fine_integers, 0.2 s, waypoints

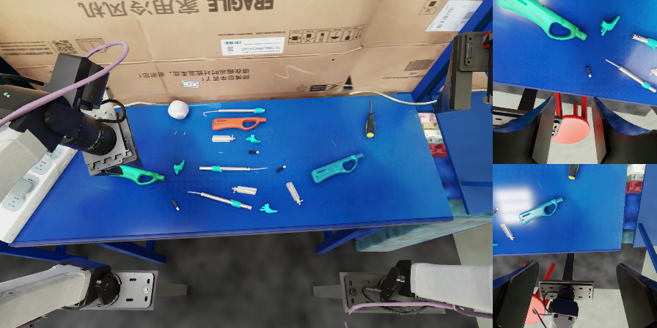R 274 -350 320, 48 0 -88, 0 -100 0, 87. L 235 249 165, 28 -1 -96, 30 -95 10, 40. Camera 0 -5 702, 41 2 -91, 1 -100 -1
27430,-35016,31980,-30396,16,-7795,8700,23540,24907,16493,30112,4941,4308,4028

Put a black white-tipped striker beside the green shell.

27430,-35016,31981,-30396,16,-7795,8700,23519,22475,13646,29213,6920,4257,3959
